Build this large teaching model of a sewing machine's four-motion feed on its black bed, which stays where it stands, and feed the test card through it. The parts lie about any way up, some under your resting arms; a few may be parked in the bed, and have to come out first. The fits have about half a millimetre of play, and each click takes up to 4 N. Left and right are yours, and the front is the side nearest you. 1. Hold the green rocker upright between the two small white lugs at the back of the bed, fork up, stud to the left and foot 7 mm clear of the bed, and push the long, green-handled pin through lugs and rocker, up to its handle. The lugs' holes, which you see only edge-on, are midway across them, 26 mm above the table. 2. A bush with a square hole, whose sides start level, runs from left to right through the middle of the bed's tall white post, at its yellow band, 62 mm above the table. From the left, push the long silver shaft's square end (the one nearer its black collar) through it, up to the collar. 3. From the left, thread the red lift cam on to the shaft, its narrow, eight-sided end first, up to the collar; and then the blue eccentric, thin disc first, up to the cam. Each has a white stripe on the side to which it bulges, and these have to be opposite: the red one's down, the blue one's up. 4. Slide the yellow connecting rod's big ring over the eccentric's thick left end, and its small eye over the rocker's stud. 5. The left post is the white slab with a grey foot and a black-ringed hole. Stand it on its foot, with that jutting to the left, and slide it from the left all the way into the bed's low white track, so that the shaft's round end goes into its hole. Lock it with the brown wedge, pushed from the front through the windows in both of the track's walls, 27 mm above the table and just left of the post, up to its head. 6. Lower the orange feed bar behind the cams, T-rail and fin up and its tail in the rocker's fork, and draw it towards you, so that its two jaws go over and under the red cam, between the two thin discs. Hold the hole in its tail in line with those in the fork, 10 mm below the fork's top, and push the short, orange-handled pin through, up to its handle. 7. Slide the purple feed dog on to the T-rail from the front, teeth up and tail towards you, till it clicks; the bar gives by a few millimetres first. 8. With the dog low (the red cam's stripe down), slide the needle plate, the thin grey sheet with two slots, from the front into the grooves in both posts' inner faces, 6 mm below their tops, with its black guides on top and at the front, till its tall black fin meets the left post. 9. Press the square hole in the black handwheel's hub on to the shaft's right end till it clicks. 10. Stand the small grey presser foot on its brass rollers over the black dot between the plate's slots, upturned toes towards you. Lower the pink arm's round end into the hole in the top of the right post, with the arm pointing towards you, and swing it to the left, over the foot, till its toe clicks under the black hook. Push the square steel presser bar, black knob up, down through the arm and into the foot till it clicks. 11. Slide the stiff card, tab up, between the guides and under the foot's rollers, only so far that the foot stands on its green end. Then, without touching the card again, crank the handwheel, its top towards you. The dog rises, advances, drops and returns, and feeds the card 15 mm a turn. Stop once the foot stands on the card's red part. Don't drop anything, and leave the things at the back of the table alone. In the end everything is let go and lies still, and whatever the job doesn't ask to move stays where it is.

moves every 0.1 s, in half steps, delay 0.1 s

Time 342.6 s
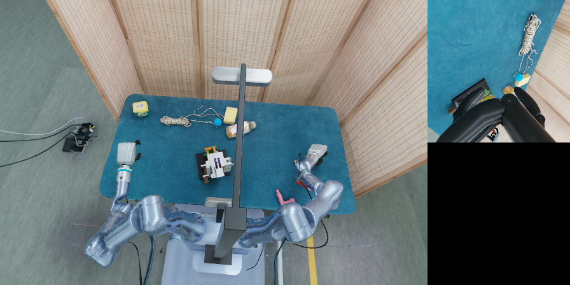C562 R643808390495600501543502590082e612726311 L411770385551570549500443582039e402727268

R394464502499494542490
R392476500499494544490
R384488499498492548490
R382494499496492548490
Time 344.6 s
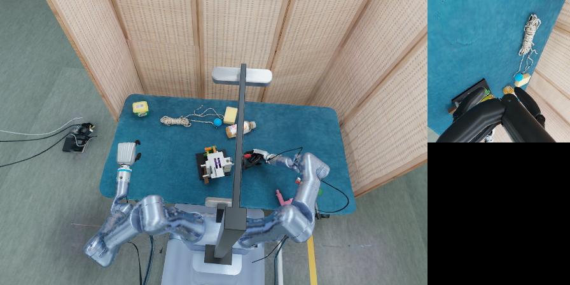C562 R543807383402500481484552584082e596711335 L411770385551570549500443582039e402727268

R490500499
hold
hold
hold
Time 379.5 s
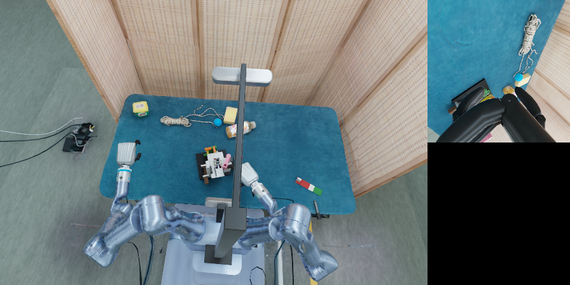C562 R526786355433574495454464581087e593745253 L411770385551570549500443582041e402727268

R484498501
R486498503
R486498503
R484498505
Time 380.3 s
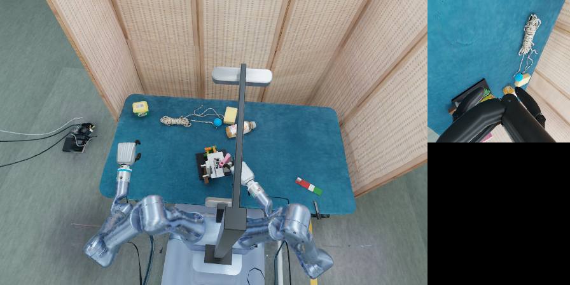C562 R522786356433574495454464581087e591747255 L411770385551570549500443582041e402727268

R486500505
R486500507
R488500505
R488500507
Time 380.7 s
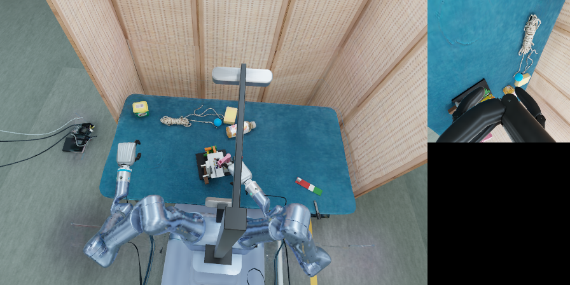C562 R519785357433574495454464581087e590748257 L411770385551570549500443582041e402727268

R489500509
R488500507
R488502507
R489500509
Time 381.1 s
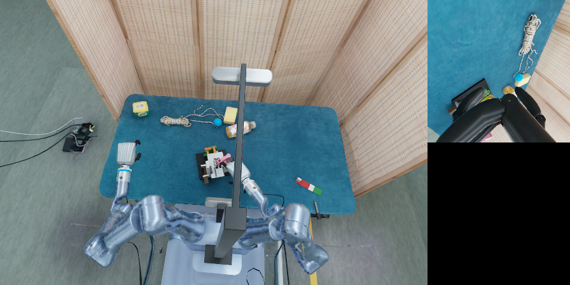C562 R517785359433574495454464581087e590750259 L411770385551570549500443582041e402727268

R489500511
R491500511
R493500509
R495500508
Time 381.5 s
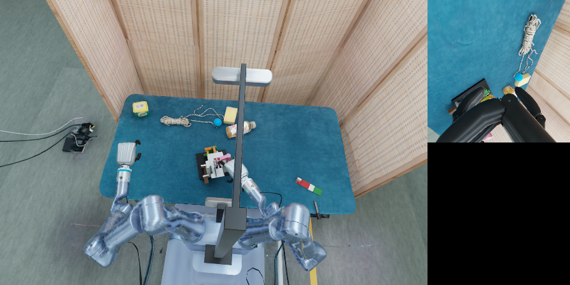C562 R515785360433574495454464581087e589751262 L411770385551570549500443582041e402727268

R495500510
R495500510
R495500508
R497500508
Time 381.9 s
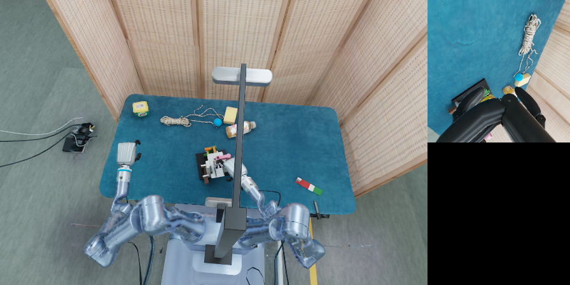C562 R514785362433574495454464581087e589752263 L411770385551570549500443582041e402727268

R497500508
R498500504
hold
hold
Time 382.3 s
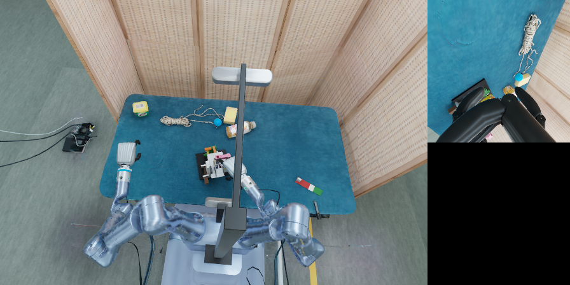C562 R514786363434575495454464581087e589752264 L411770385551570549500443582041e402727268

hold
R501488486
R504476470
R502460470
R502452480
R499470490
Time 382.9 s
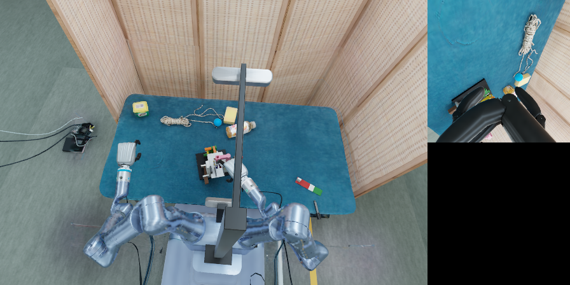C562 R514779359433574495454464581087e591750262 L411770385551570549500443582041e402727268

R500494496
hold
hold
hold
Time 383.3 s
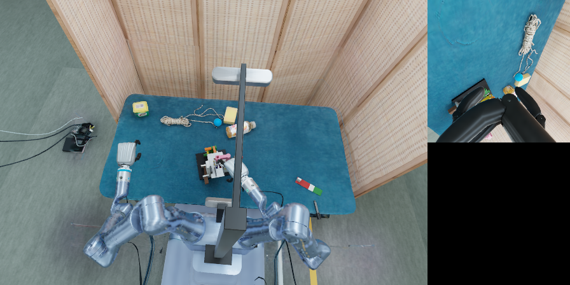C562 R514777358433574495454464581087e591749260 L411770385551570549500443582041e402727268

R523508488500510506460
R549514478501522514460
R578526470500534520469
R593526463502540526486
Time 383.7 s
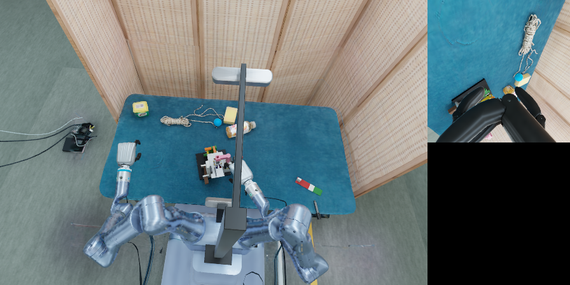C562 R521779355428570502465461585046e583746249 L411770385551570549500443582041e402727268

R605530460502544528495
R607528460502546530500
R607526462504548530500
R607526462504546530500
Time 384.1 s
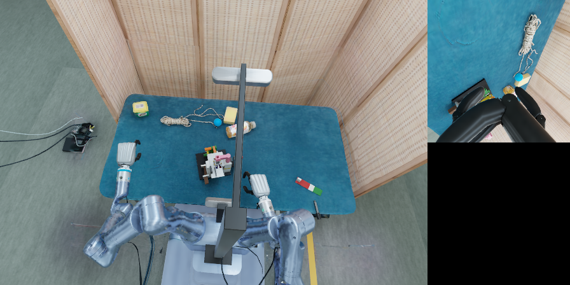C562 R542786346420554527501457590036e560738233 L411770385551570549500443582041e402727268

R607524460502546530500
R607524458502546528500
R607526456500546524500
R607526456498546522500
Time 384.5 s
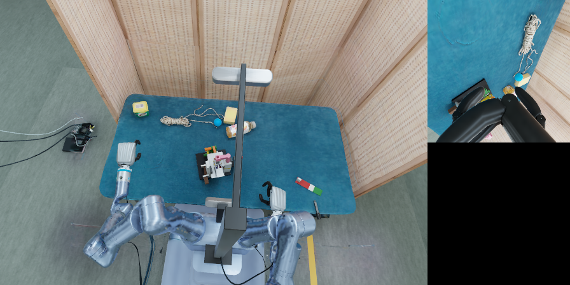C562 R564792338424538553539460583036e551736233 L411770385551570549500443582041e402727268

R607524454496548520500
R607524450491548517500e486490495
R604526446487548515500e486486495
R600526446487546517500
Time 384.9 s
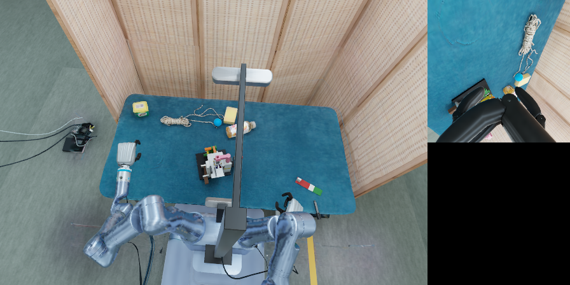C562 R586797328442532575569471566036e546734233 L411770385551570549500443582041e402727268

R602524444483546513500
R604522442479546510500
R602524442479546510500
R600522442481548513500
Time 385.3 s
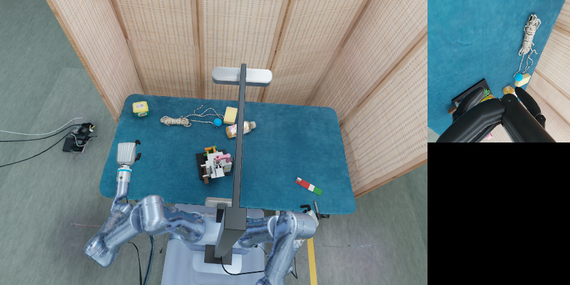C562 R608802316466541585589484543036e542733234 L411770385551570549500443582041e402727268

R595522451485548515500
R595524455487550515500
R593532459487548515500
R591540461487548517500e579538510
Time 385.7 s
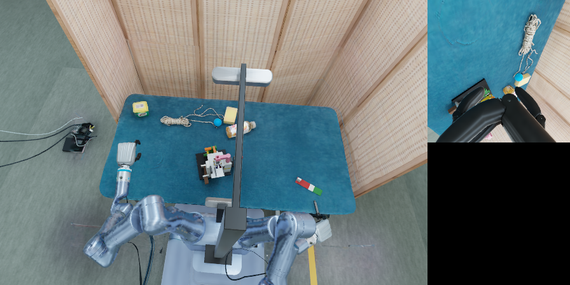C562 R627806306490552584598491517036e548736235 L411770385551570549500443582041e402727268

R565548479491538517500e579538516
R538550501497524512500
R515534513500510504500
R505518512e537510507
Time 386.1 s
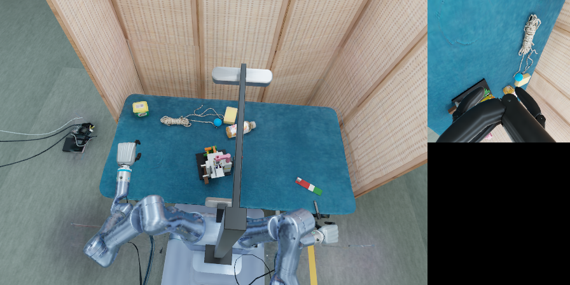C562 R636814304500556583600499500036e558742237 L411770385551570549500443582041e402727268

R500510506e528502500
hold
hold
hold
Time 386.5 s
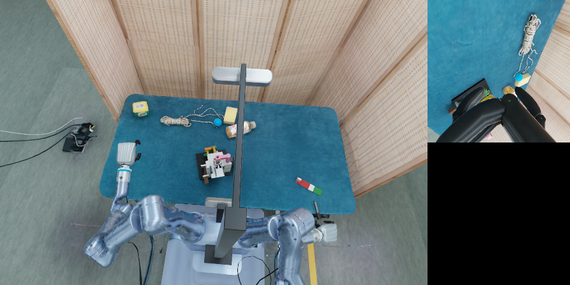C562 R637816305501555583600499499035e563743238 L411770385551570549500443582041e402727268

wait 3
R500502504
R501506510
R501508514e534502503
R501508512e544500503
R501508510
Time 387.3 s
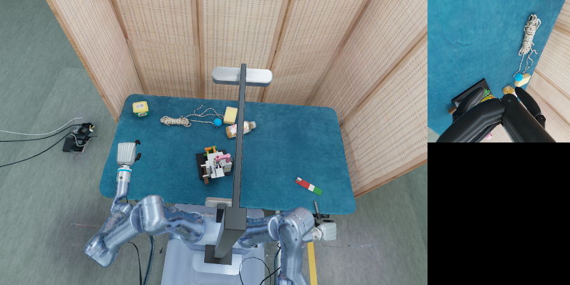C562 R637817307501555583600499499035e566744239 L411770385551570549500443582041e402727268

R501508510
R499508510e535502507
R501506510e543498507
R501506510
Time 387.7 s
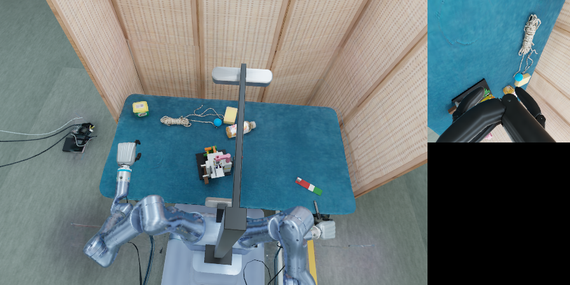C562 R637819309501555583600499499035e571744240 L411770385551570549500443582041e402727268

R501508510
R499508510e533500512
R501506510e541498511
R501506508
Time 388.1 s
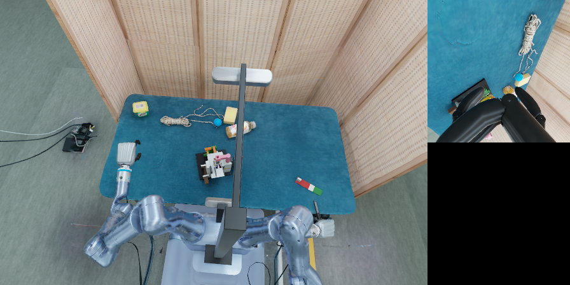C562 R637820311501555583600499499035e577744242 L411770385551570549500443582041e402727268

R498504504
R498502502e527496508
R498502502500500502466e527496506
R502500500498500500466
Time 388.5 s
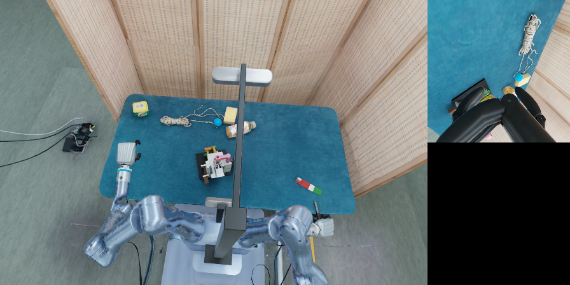C562 R637821312501555583600499499026e581744244 L411770385551570549500443582041e402727268

R500500500498500500487
R500502500500500500487
R498502500500500502488
hold
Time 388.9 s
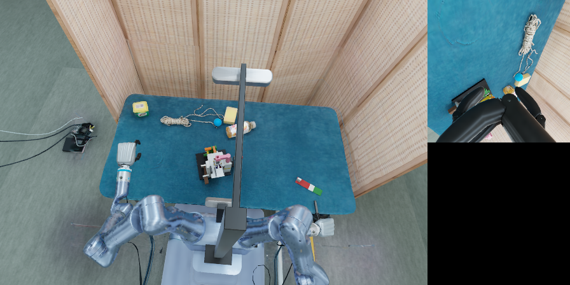C562 R637821312501556583600499499016e582744244 L411770385551570549500443582041e402727268

hold
hold
hold
R498474500502498498490
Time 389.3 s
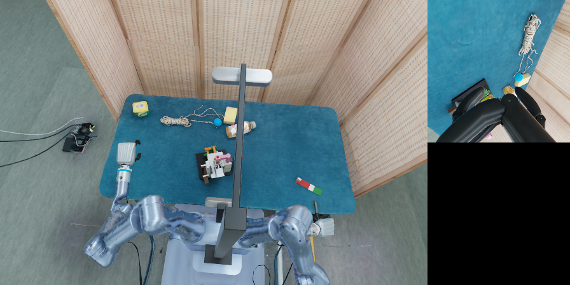C562 R637821312501556583600499499016e582743243 L411770385551570549500443582041e402727268

R494448502
R475428518513480487500
R452424534525462480500e511454461
R435436541526450474500e516462473
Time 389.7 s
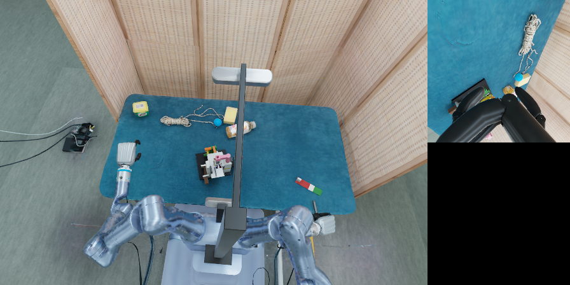C562 R633810316495549587599494509000e582739239 L411770385551570549500443582041e402727268

R500500500500500500500
R500500500500500500500
R487480517516492499500
R486492507502490494500
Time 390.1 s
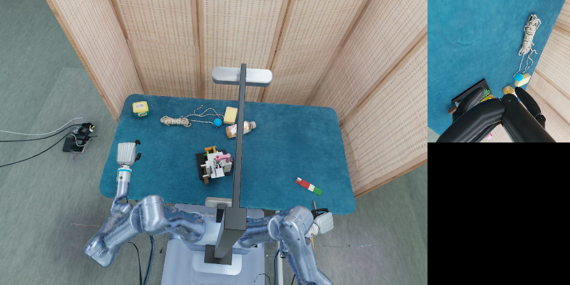C562 R627805319487542590597487520000e583736236 L411770385551570549500443582041e402727268

hold
Re512498503
R502496500e512498503
R502496502
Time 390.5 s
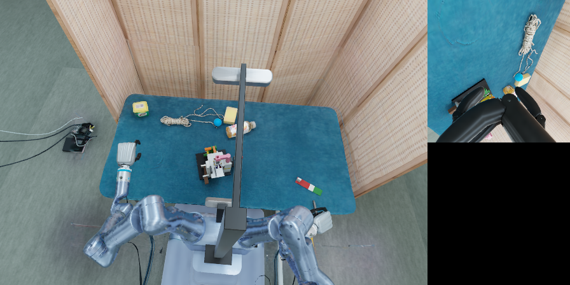C562 R627805319487542590597486521000e583736236 L411770385551570549500443582041e402727268

hold
hold
hold
R511514483496508504534
R522530466493514509534
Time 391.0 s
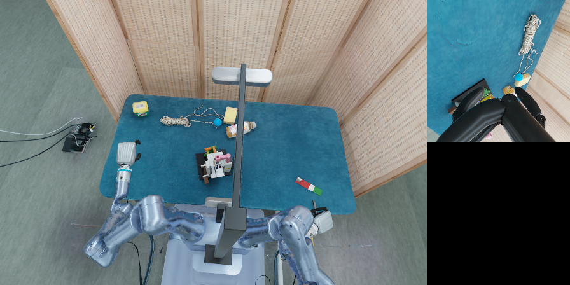C562 R628805318488542590597486520005e584736236 L411770385551570549500443582041e402727268

R529540456491518511520
R530546450489520511505
R525540458491518511500
R520532468495514508500
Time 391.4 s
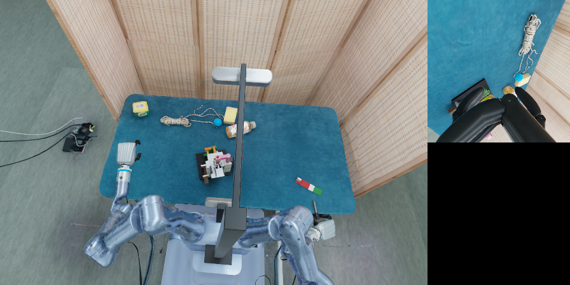C562 R634813309496548588600494508028e583736237 L411770385551570549500443582041e402727268

R512520479496510506500
R509514483496508504500
R504508494e515500507
Re514500505
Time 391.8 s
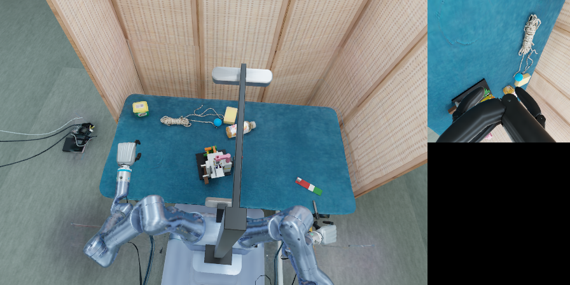C562 R636817305500550587600498501028e583737237 L411770385551570549500443582041e402727268

hold
hold
hold
R500504504
R501508510
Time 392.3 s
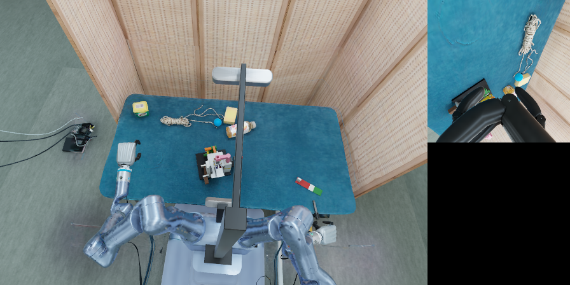C562 R636817305500550586600498501028e585737238 L411770385551570549500443582041e402727268

R499510512
R501508512
R501508512
R501506510e515504513
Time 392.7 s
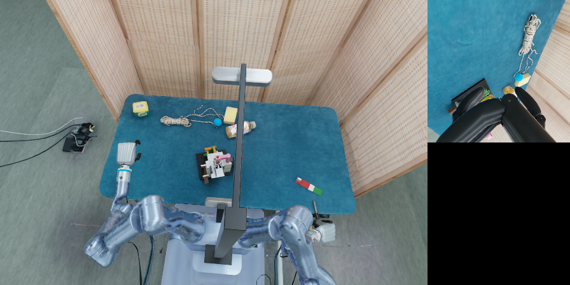C562 R636819307500550586600498501028e585739240 L411770385551570549500443582041e402727268

R499506510e517502513
R499506510
R501506510
R499508512
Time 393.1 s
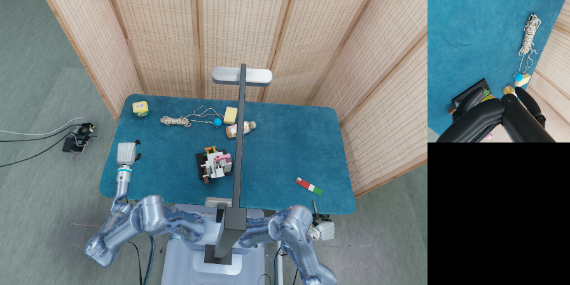C562 R636820309500550586600498501028e587740242 L411770385551570549500443582041e402727268

R501508512
R499506512e513504513
R501504510e517502513
R501506508
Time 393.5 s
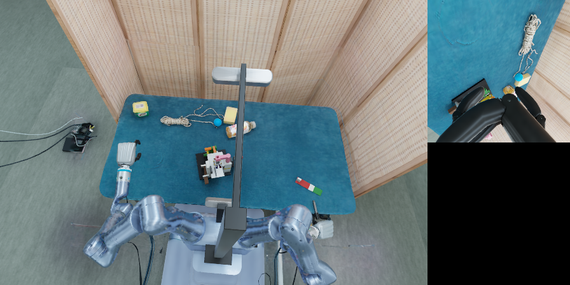C562 R636821312500550586600498501029e588742245 L411770385551570549500443582041e402727268

R500504504
R498502504
R500500502500498500469
R500500502500498500469e508498503
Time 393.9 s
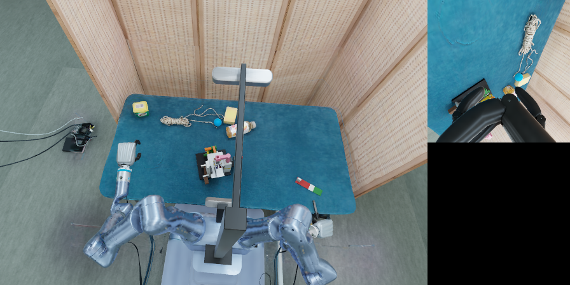C562 R636822313500550586600498501018e590742246 L411770385551570549500443582041e402727268

R500500500500500500486
R500500500500500500486
R500502500500500500486
hold
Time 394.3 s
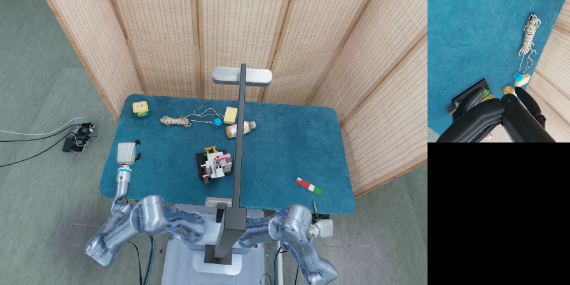C562 R636822313500550586600498501018e590742246 L411770385551570549500443582041e402727268

hold
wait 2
R498494500
R498488502
R501478510
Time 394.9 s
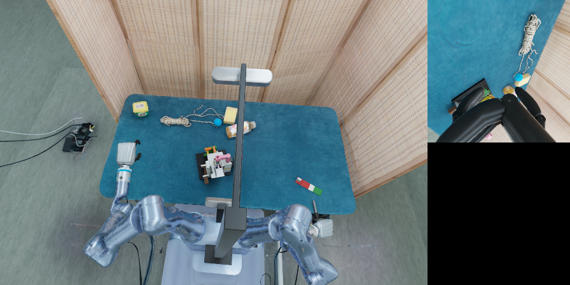C562 R636822313499550586600499502018e591742246 L411770385551570549500443582041e402727268

R501472514
R498468528
R495468537
R495476535e516504521
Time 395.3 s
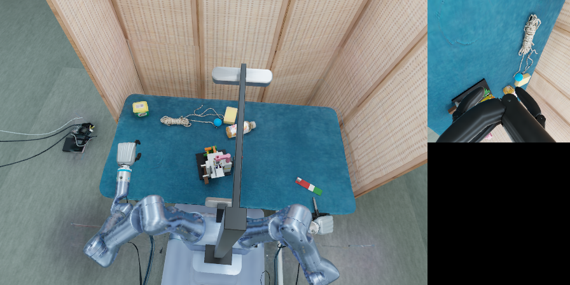C562 R635817317499551586600499502018e592741247 L411770385551570549500443582041e402727268

R496486522e517502519
R497490516
R497492514
R497492514
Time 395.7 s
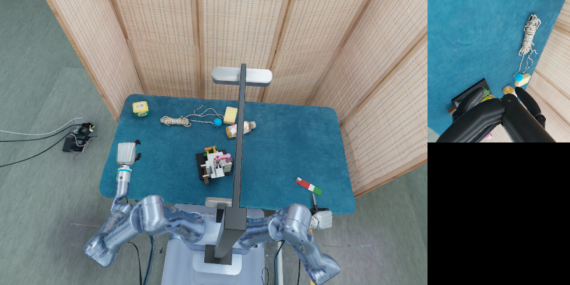C562 R634814322499551586600499502018e594742250 L411770385551570549500443582041e402727268

R497490514
R497490514
R501494508
R502496504e511498507
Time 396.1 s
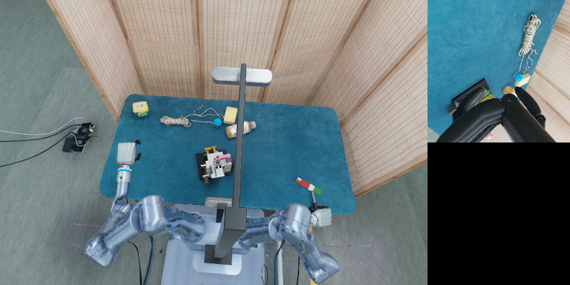C562 R633813324499551586600499502018e594743251 L411770385551570549500443582041e402727268

R502496502e510496505
R502496502
hold
hold
